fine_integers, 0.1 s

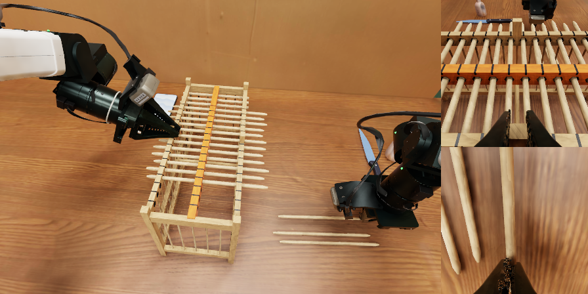R 278 -332 35, 8 -2 -100, 100 4 8, 5. L 351 80 187, -4 -91 -42, -100 4 0, 12. Camera 23 -31 523, 66 3 -75, 7 -100 2
27799,-33194,3480,21303,22073,557,464,35059,7993,18680,14835,-15409,9512,1197

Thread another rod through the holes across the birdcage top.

26820,-32564,8393,21291,21667,810,0,35166,7964,18068,14860,-15355,9306,0
